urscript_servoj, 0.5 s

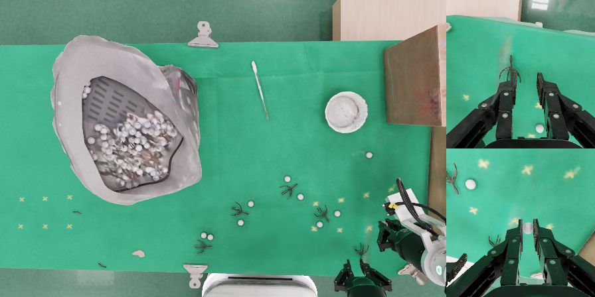R joints -84 62 93 70 -103 -80 113, 374 -209 75, -5 1 -100, 36 -93 -2, 13. L joints 81 -113 -65 -68 102 59 -15, 264 -152 52, 3 -15 -99, -13 98 -16, 25. Camera 625 126 889, -10 6 -99, 2 -100 -6
servoj([-1.4663, 1.0846, 1.6177, 1.2302, -1.8052, -1.4030, 1.9636]) # right
rq_move(223) # right
servoj([1.4162, -1.9711, -1.1432, -1.1893, 1.7863, 1.0220, -0.2565]) # left
rq_move(190) # left

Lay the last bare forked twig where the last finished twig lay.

servoj([-1.5644, 1.0135, 1.5014, 1.4023, -1.7839, -1.3375, 1.7403]) # right
rq_move(255) # right
servoj([1.2529, -1.6126, -1.2531, -1.4054, 1.6589, 1.1772, -0.0421]) # left
rq_move(189) # left
